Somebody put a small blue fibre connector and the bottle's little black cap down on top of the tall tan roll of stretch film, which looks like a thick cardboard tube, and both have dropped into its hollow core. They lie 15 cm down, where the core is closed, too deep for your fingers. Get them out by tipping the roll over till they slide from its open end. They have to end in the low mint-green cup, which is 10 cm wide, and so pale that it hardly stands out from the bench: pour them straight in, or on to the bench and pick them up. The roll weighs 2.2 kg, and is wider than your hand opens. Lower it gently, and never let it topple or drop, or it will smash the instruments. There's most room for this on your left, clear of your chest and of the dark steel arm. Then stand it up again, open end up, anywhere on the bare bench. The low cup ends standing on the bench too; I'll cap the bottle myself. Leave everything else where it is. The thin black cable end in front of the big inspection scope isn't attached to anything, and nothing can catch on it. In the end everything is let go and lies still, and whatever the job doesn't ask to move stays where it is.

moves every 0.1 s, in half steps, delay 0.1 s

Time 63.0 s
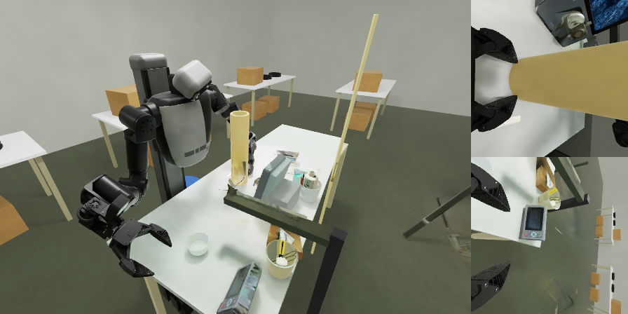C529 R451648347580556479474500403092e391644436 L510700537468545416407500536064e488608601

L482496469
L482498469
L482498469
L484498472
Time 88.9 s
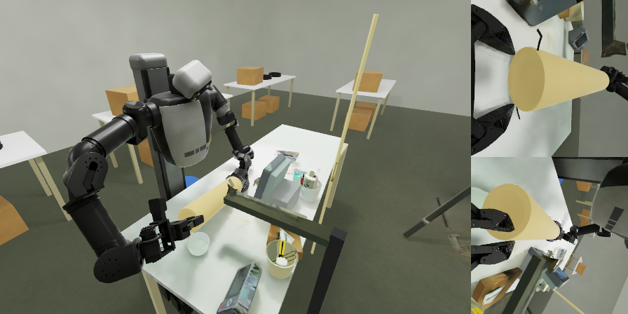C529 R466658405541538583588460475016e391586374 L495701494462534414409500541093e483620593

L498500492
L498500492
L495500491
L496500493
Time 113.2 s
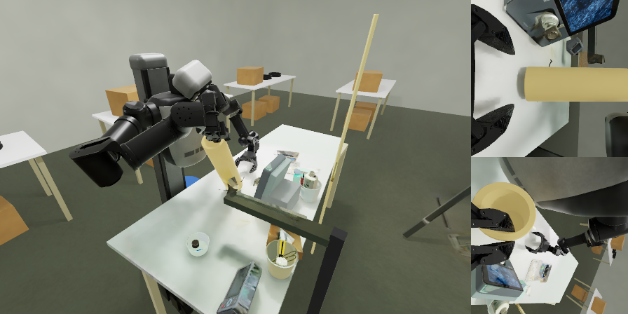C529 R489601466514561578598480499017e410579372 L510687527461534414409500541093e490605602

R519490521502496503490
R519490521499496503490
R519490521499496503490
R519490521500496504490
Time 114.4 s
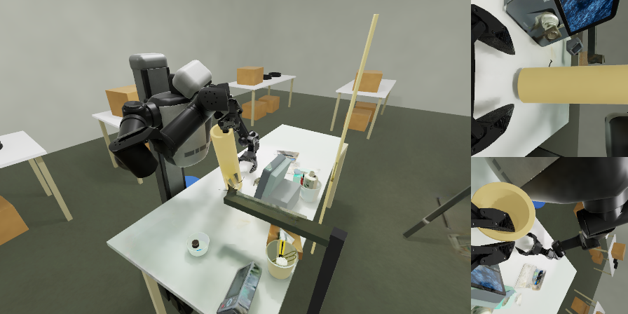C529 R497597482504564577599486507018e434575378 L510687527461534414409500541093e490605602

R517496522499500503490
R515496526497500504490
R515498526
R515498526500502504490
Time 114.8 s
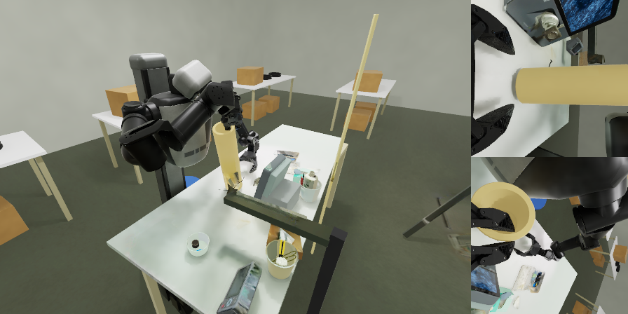C529 R499596487502565576599487509018e440572381 L510687527461534414409500541093e490605602

R516498525
R514500524498500505490
R514500524
R514500524
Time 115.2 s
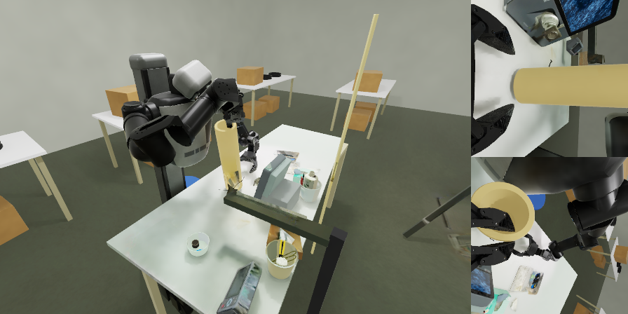C529 R501595493500566575599489509018e446570385 L510687527461534414409500541093e490605602

R514502524500502504490
R515502523498502505490
R516504525498502505490
R515504526498502505490
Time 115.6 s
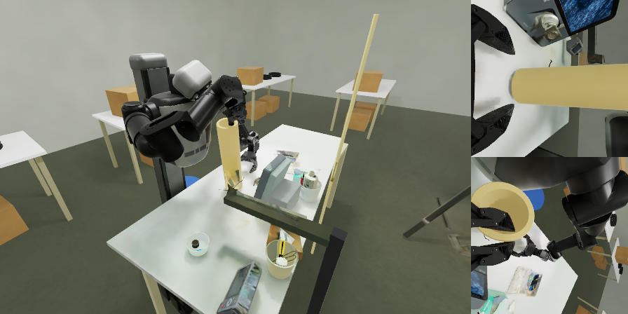C529 R503595498499566575599491509019e452568389 L510687527461534414409500541093e490605602

R514504524498502505490
R514504524498502505490e520480519
R515506523498502505490e518478520
R516506521
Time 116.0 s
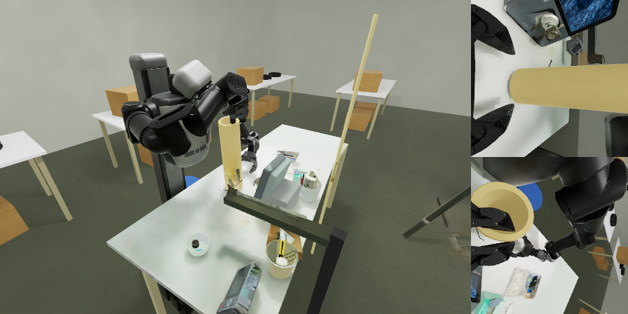C529 R504595504497567574599494510019e456566393 L510687527461534414409500541093e490605602

R511506512
R511506512499504503490
R514508513498506505490
R513508515498506505490e510480513
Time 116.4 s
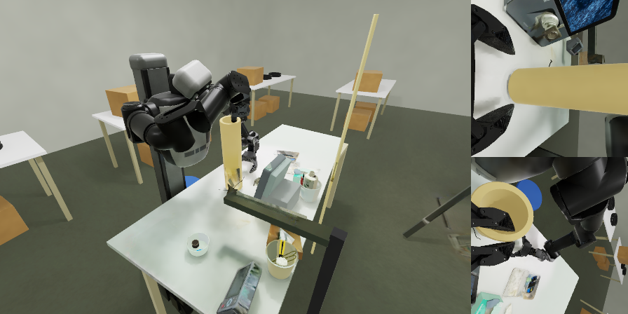C529 R506595508497567574600495509019e459564396 L510687527461534414409500541093e490605602

R512508514498506505490e506478510
R512510509497506504490
R512510509499504503490
R511508508499504503490
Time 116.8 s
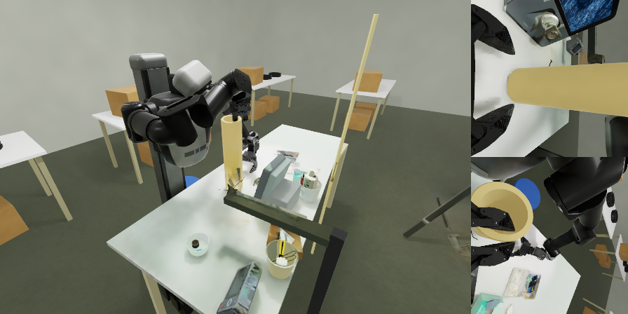C529 R507595511498568574600496506019e460560398 L510687527461534414409500541093e490605602

R511510508497504504490e505486509
R510510506497504504490e502482508
R509510504
R508508502500504504490
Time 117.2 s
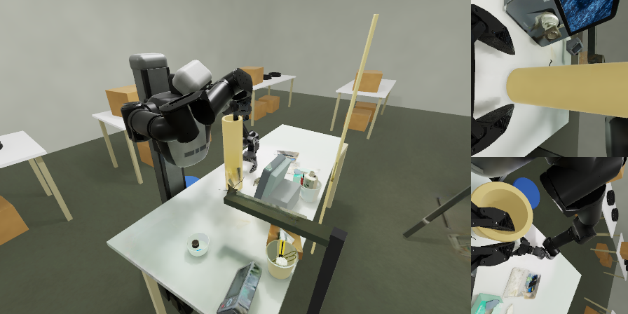C529 R508595513498568573600497505020e461558400 L510687527461534414409500541093e490605602

R509508504500504504490
R507510505e500486504
R507510505499504503490e500482504
R509510500497504504490
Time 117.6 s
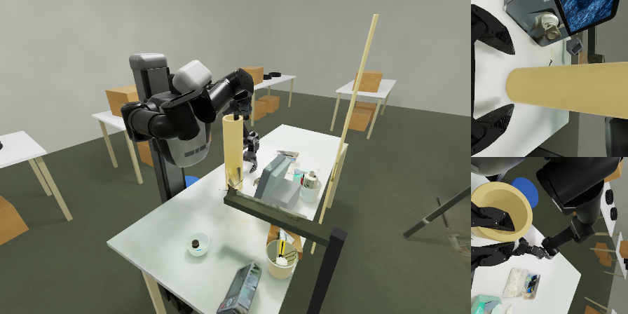C529 R509595515498568574600498504020e462557401 L510687527461534414409500541093e490605602

R510510501497504504490
R510510501
R508508502
R508508502499504503490e500484504
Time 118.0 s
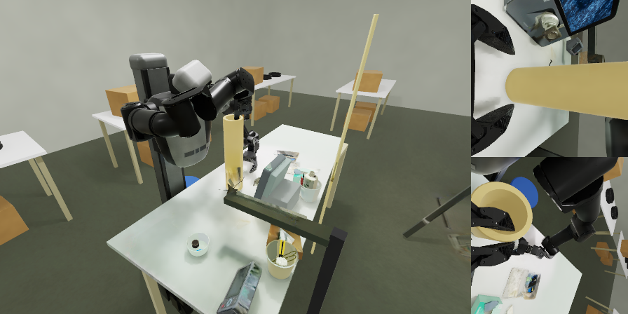C529 R509596516498568573600499503020e463555403 L510687527461534414409500541093e490605602

R508510502499506503490e497480504
R510510497
R508508493
R507508492
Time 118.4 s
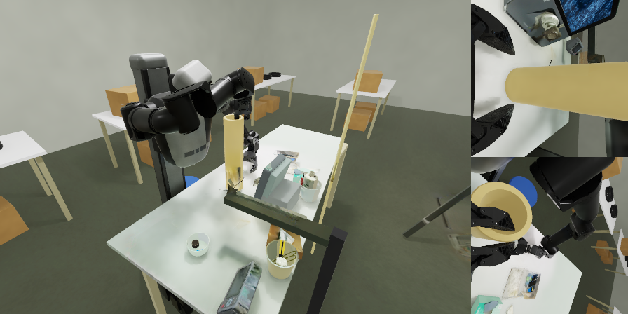C529 R510596518499568573600499502020e462553403 L510687527461534414409500541093e490605602

R507508492
R506508494
R506508494
R504508495
R504506495
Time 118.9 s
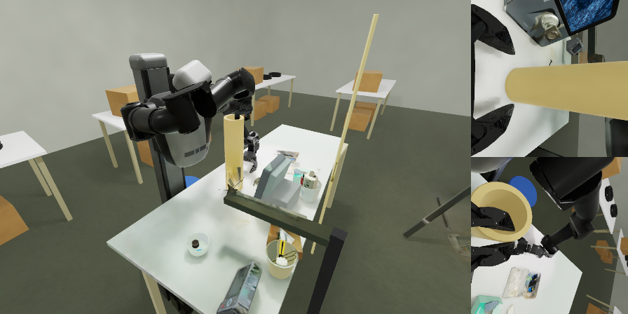C529 R510596517499568573600500501020e463553403 L510687527461534414409500541093e490605602

R502506495
R502508495
R503508496
R503506496
R503506496
R503506496
R503506496
R503506496
R503506496498500501523
R503506496498500501523
R503506496498500501520
R501500497500500500508
hold
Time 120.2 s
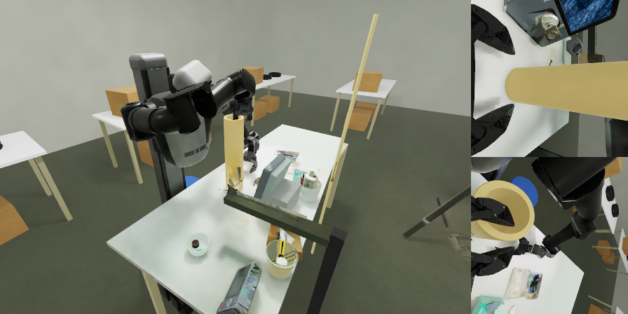C529 R510597517499569573600500501041e463553403 L510687527461534414409500541093e490605602

hold
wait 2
R500482488
R499466478
R502454471500502500505
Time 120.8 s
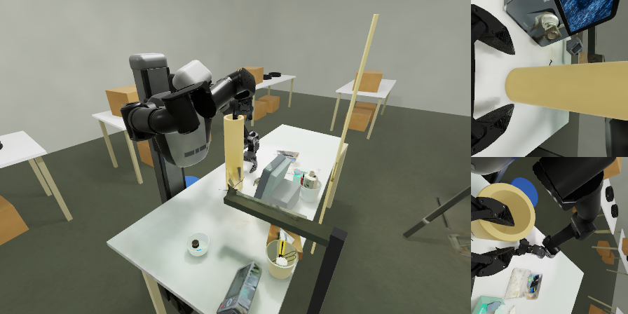C529 R510595514499569573600500502041e461551402 L510687527461534414409500541093e490605602

R502450471500500500505
R503448473e475458491
R503448473e475456491
R502454476
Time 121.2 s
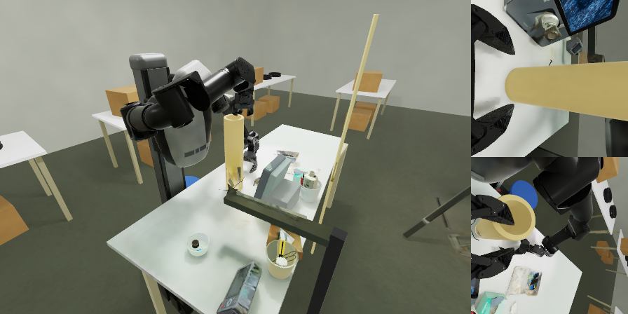C529 R510585508498569572600501502045e457545400 L510687527461534414409500541093e490605602

R502456478
R501472490
R502488499
hold
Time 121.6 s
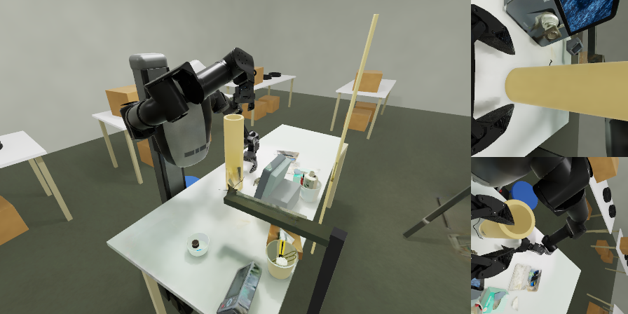C529 R511579505499569572600500501045e455542400 L510687527461534414409500541093e490605602

hold
hold
hold
hold
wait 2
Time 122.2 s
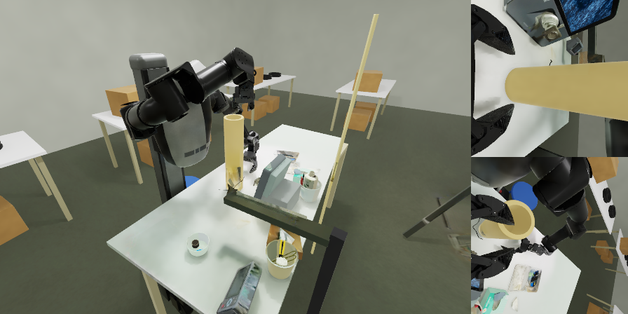C529 R510579506499569573600501502045e455542400 L510687527461534414409500541093e490605602

hold
hold
hold
hold
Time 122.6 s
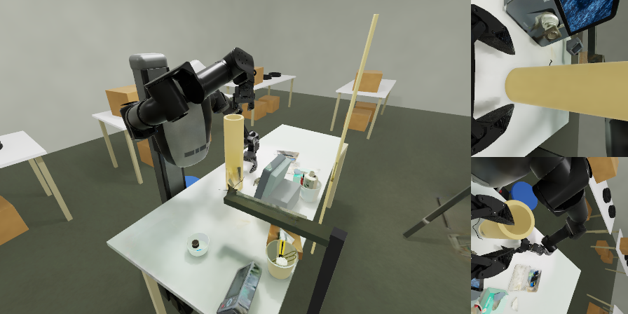C529 R510579506499569573600500501045e455542400 L510687527461534414409500541093e490605602

hold
hold
hold
hold
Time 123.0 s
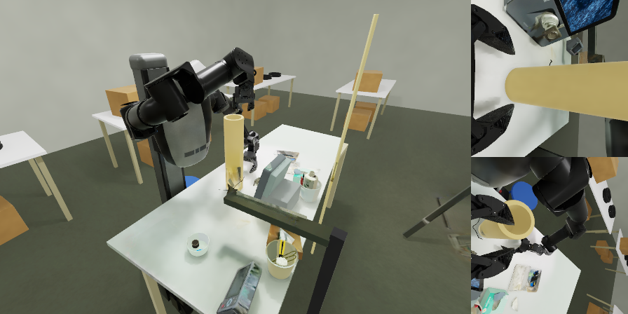C529 R511579506499569573600500501045e455542400 L510687527461534414409500541093e490605602

hold
hold
hold
hold
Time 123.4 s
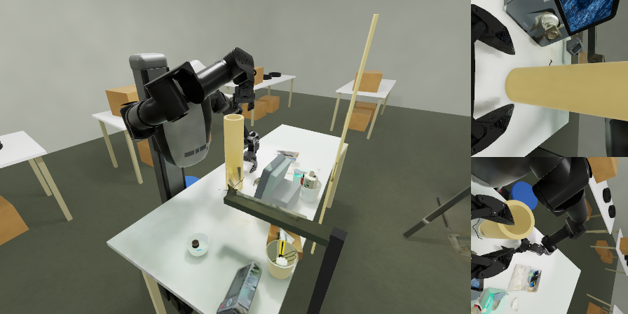C529 R511579506499569573600500501045e455542400 L510687527461534414409500541093e490605602

done
